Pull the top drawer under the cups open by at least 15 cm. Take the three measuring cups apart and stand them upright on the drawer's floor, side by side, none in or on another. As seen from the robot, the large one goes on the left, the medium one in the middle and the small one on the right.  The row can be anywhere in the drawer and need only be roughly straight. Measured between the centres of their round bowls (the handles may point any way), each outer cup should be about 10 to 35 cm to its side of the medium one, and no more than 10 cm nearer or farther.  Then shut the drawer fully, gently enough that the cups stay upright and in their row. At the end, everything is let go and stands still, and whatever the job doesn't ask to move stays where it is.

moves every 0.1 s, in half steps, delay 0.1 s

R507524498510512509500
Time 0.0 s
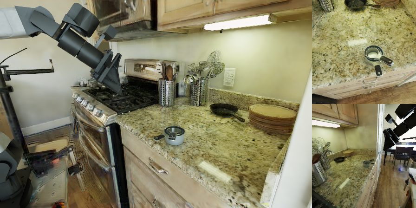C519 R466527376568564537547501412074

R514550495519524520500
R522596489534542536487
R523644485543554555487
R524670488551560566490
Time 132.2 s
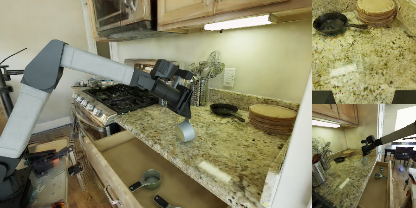C519 R530559392580549534538501408024

R476464489513500468500
R474466491513500468500
R474468489513500468500
R474470489513500468500
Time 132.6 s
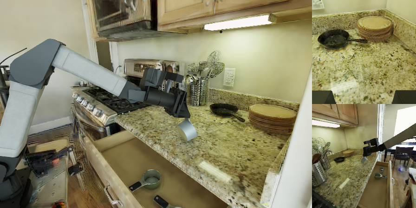C519 R529558391588531537539501408024

R474472489512500470500
R474474489512500470500
R474474489513500468500
R477476492513500468500
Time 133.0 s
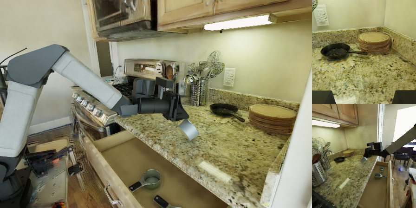C519 R527558391592512539539501408024

R481482493513500468500
R483498493512500472500
R481514493509500475500
R483516493509500475500
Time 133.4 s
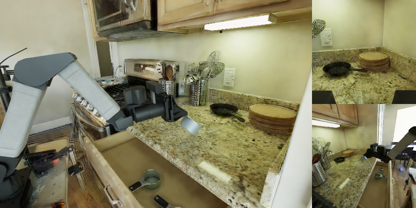C519 R526555390592489539539501408024

R486514492507500481500
R488516492506500487500
R487514494502500492500
R488512497
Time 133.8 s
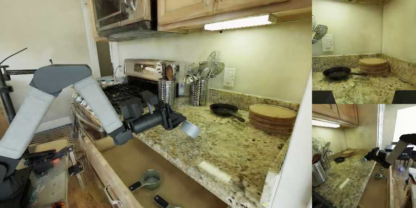C519 R525559390590479538539500408024

R490502497
R491498495
R491496495
R491496495
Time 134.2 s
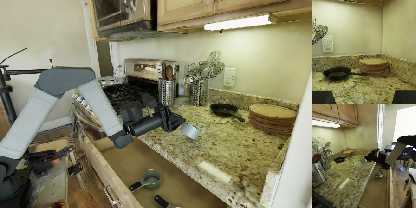C519 R525561390590477538539500408024

R490496497
R490496497
R493496496
R495496496
R496496499
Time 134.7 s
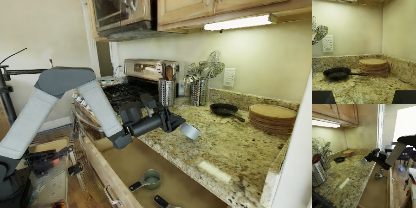C519 R524561389590477538539500408024

R496496499
R496496499
R498496499
R498496499
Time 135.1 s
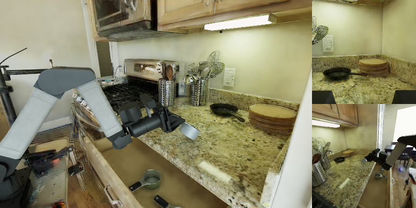C519 R524561389590477538539500408024

R500494500
R500494500
R502494501
R500496500
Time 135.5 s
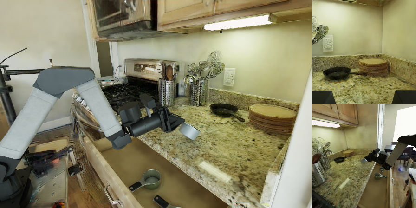C519 R524561389590477538539500408024

R500496500
R500496500
R500496500
R494506498499500502508
R489516495498500506500
R483528493497500510500
R481538493494500513500
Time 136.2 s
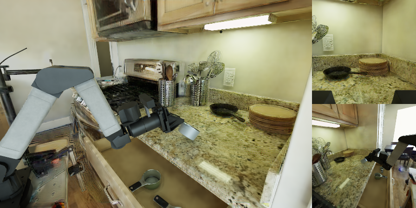C519 R523561389590478538539500408025

R479546492493500517500
R476554489493500519500
R476558489493500519500
R475560491492500521500
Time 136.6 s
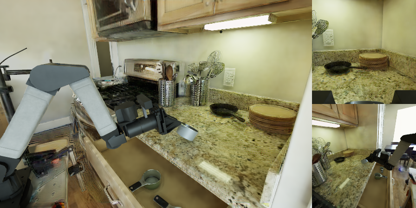C519 R519564387591483538539500408025

R477560492492500521500
R477560492492500521500
R480556490493500519500
R482550491493500517500
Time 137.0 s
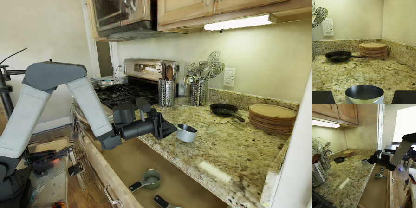C519 R515571386592494539539500408025

R489526495497500510500
R492512498498500506500
hold
hold
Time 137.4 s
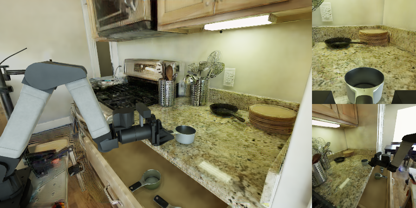C519 R513578385592503539539500408025

R504490501
R504488501
R504488501
R504490501
R504490501
R503490503
R503490503
R504490501
R504490501
R504490501
R502492501
R502492501
R502494501
R502494501
R502494501
R502496501
R502496501
R501496502
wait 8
R502502499500500500490
R502506499
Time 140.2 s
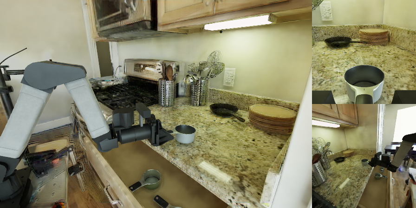C519 R512578385592503539539500408024

R500508500500500500514
R499510502500500500514
R498514499499500502521
R496524499498500506508
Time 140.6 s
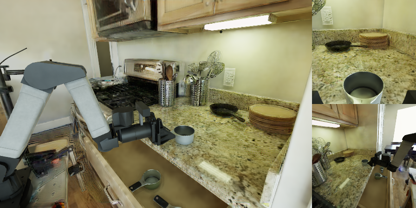C519 R513575385592500539539500408041

R494528498498500508505
R494528498498500508500
R495526496498500508500
R495526496498500508500
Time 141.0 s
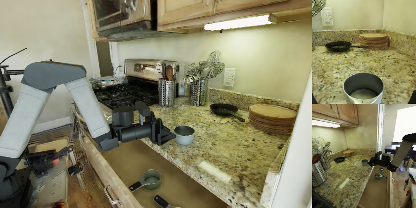C519 R513575385592499539539500408047

R494526498496500507500
R494522498494500515500
R496520499489500524500
R498498499488500528500
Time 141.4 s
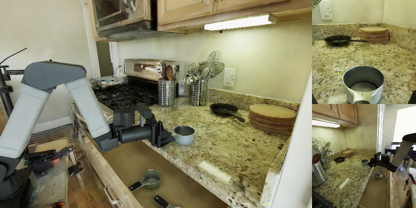C519 R512581384592510539539501408047

R510454503490500520500
R512444503490500520500
R514448504490500520500
R513448506490500520500
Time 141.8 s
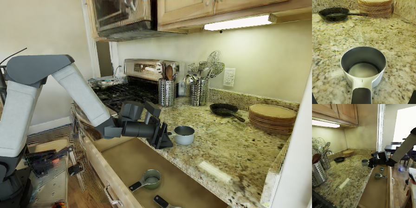C519 R510584384586535537539501408047

R515448506490500520500
R515448506490500520500
R517446505492500521500
R517448505490500520500
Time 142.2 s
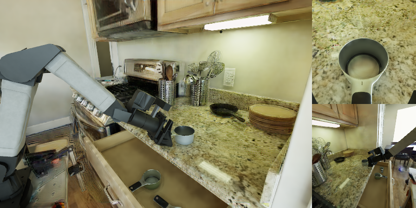C519 R510584383576556532539501408047

R517452507490500522500
R517466507489500524500
R515486504488500528500
R512504503488500528500
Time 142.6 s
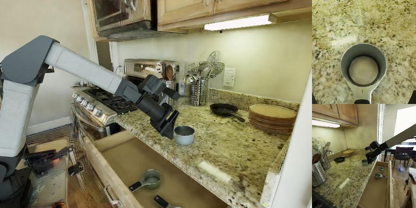C519 R510576384565571528538501408047

R510510503489500526500
R511508505494500513500
R513504506
R508506502
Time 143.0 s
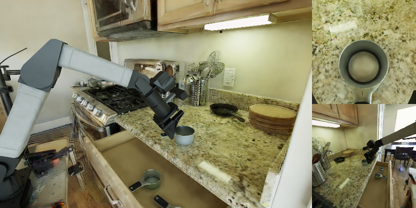C519 R511577384555580524538501408047

R506506502
R506506502
R504508501
R502506499
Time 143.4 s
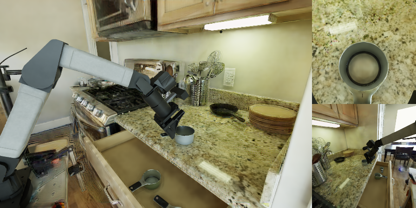C519 R511577384555580524538501408047

R501504498
hold
hold
hold
R500500500500500500460
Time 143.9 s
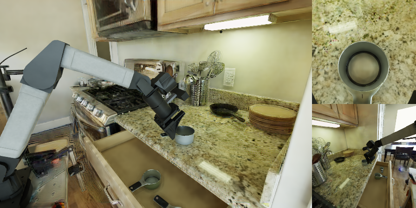C519 R512577384555580524538501408047

R500500500500500500460
R500500500500500500469
R500500500500500500478
R500500500500500500478
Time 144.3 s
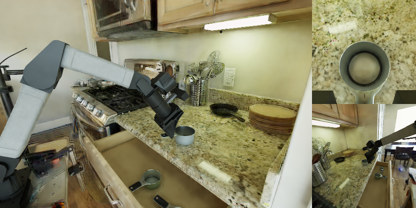C519 R512577384555580524538501408023

R500500500500500500478
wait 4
R500472500
R500444500
R478428513501514498490
R458422524502528492490
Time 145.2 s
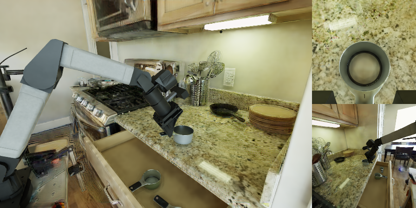C519 R510576384552582523538501408023

R411436536502550492490
R379436550503564488490
R359444546503578488490
R361458539504586486490
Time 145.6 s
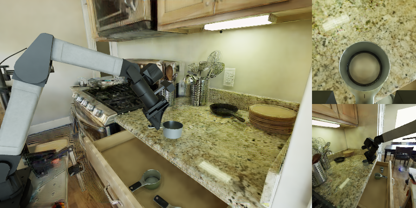C519 R495570391554584508519498402023

R367470530504592485490
R372474527505596483490
R377472533506598477490
R388468546512600470490
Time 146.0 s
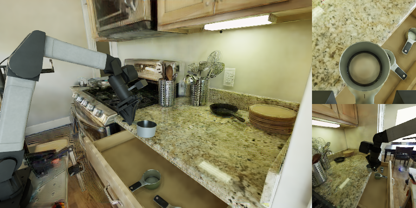C519 R468569396548585479481487403023

R420502557518588465490
R438550553519576470490
R467600530514554479490
R485626510511534484490
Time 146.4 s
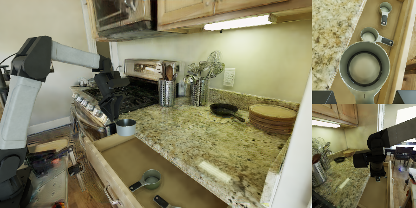C519 R452571404546581463445493417023

R494642492505520491490
R491646479497510497490
R489638478494504500490
R489628478492502500490
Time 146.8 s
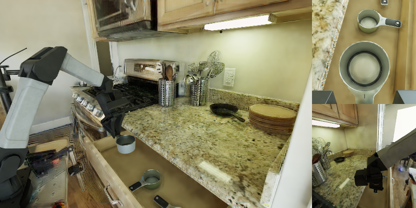C519 R451594407546580462436500423023

R489594478494502500490
R491564479494500500490
R492540483
R495534488
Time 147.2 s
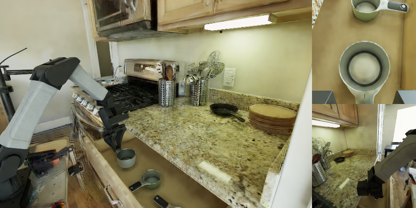C519 R451609405545580460435499424023

R492526483
R491518481
R491510481
R490510483
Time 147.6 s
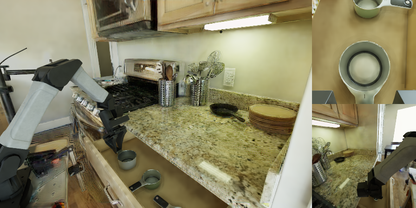C519 R451611406546580461435500424023

R490510483
R490510483
R490510485
R489508489
R489508493
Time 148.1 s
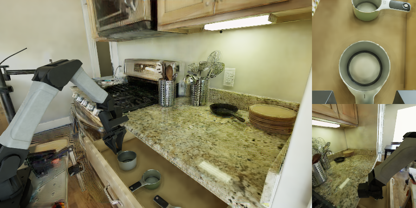C519 R451612404548578459436500423023

R489508495500502506490
R488506497500502506490
R488506497500502506490
R488506497502500507490
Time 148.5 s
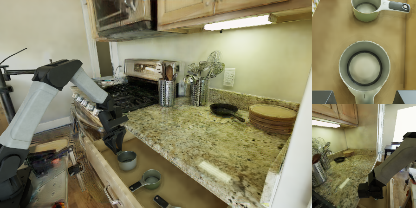C519 R451612404548578459436500423023

R490506499
R490506497
R490506497498500506490
R490506497498500506490
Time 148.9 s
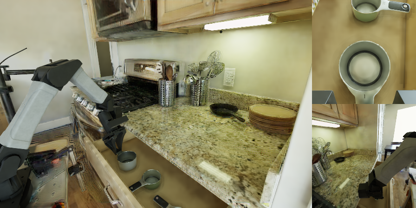C519 R451612404548578459436500424023

R492506500
R492506500
R492506500
R492506500
R492506500
R494506500
R494504500
R494504500
R494504500
R494504500
R494504500
R494504500
R496504501
R496504501
R496504501
R496504501
R496504501
R496504501
R496504501
R496504501501500502532
R496504499501500502532
R498502499499500502529
R519486505499498489508
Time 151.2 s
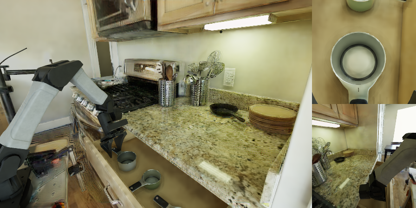C519 R447615403541582460435495424052

R531476508500498484500
R531476508500498484500
R530476510500498484500
R526478511502498486500
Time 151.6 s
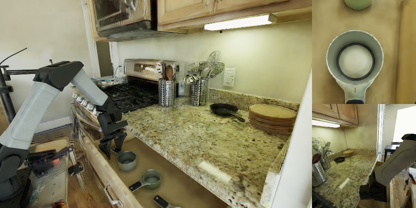C519 R447615403541582459435494424055

R520482510503500490500
R512486508502500494500
R510472509
R509458511
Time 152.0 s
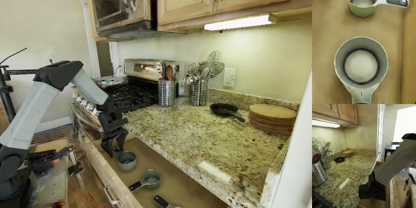C519 R450614403545579458436497424055

R509440511
R511424513507500498500
R509388513507500498500
R506360510506500500500
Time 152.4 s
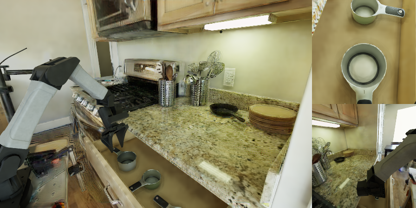C519 R450605404545578457436495424055

R507356496513500499500
R510366480519502499500
R502420424531502506495
R497470381546504515495
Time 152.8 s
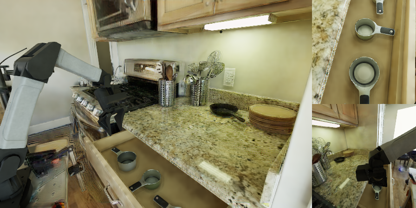C519 R451584403547579461436500423055

R481512341547500525500
R469534334543494532500
R459542346546488535494
R454544357551482535494
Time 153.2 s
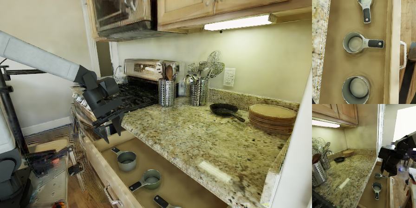C519 R456578380545587481430522432049

R455542369556478530495
R455538384559474526500
R456530426552470521500
R462522463544468512500
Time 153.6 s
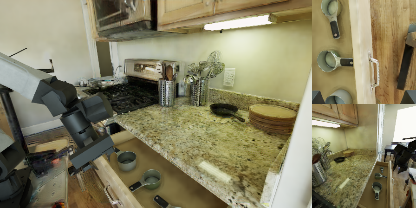C519 R455582350534594501422528444037

R468518502533470507500
R472518517523478506500
R475516522517484507500
R476518518512492509500
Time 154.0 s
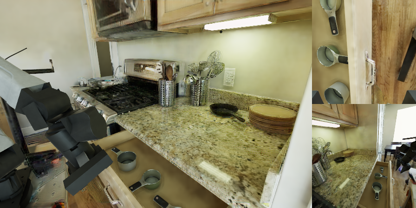C519 R453583343532593519428536441039

R477518515510496509500
R478518513510498509500
R481516509508498508500
R488510505505498505500
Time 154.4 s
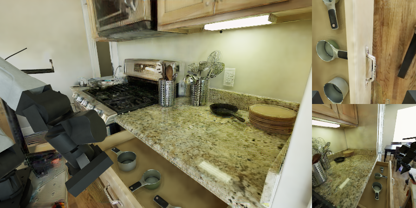C519 R451584345529593523429537441039

R495504503
hold
hold
hold
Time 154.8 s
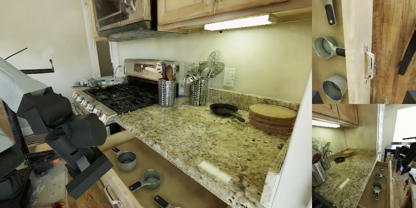C519 R451585345528593525429537441039

hold
R499532498488502513461
R497562497476502527461
R500604494465502538477
R509622490459502536500
